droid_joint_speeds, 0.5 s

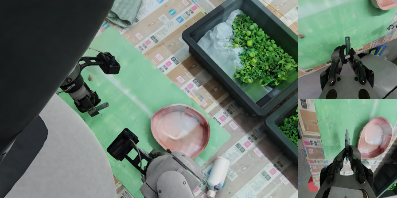R joints -71 -47 32 -125 -71 -29 71, 225 -66 67, 14 31 -94, 98 8 17, 7. L joints 106 -73 -81 -124 56 7 -87, 205 148 71, 3 -38 -92, -18 -91 37, 13. Camera 103 -167 941, 25 25 -94, 72 -70 0

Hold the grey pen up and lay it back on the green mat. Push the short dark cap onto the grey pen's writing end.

[0.35, -0.09, -0.08, 0.22, -0.29, -0.57, -0.52, 1.00, -0.37, 0.34, 0.08, 0.40, -1.00, -0.22, 0.00, 1.00]
